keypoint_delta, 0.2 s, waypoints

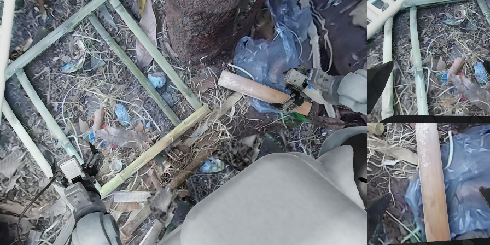R 278 1344 341, -51 83 23, 39 -1 92, 101. L -299 1235 142, -36 62 70, 88 -2 47, 101. Camera 1452, 0 98 17, 100 0 0

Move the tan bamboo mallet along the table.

R504506501505503493501505495
